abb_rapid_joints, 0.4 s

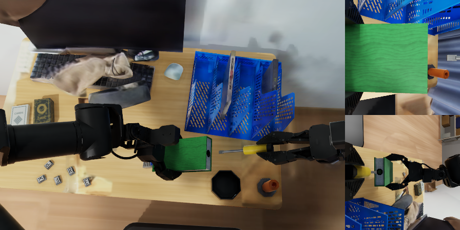R joints -148 -96 149 -128 -57 19 59, 347 -161 296, 0 82 -58, 100 -1 0, 22. L joints 67 130 44 -120 66 19 -20, 347 48 124, 0 -57 -82, -100 1 0, 96. Camera 148 61 1071, 34 2 -94, 6 -100 0
T_ROB_R: MoveAbsJ [-147.7,-95.9,148.8,-128.0,-56.6,18.9,58.8], vmax, fine, tool0;
T_ROB_R: g_MoveTo 22.0;
T_ROB_L: MoveAbsJ [66.7,130.2,43.6,-120.5,66.1,18.9,-20.0], vmax, fine, tool0;
T_ROB_L: g_MoveTo 95.8;

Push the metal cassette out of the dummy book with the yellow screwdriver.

T_ROB_R: MoveAbsJ [-151.2,-81.3,149.0,-134.2,-66.1,34.3,46.8], vmax, fine, tool0;
T_ROB_R: g_MoveTo 0.0;
T_ROB_L: g_MoveTo 54.6;
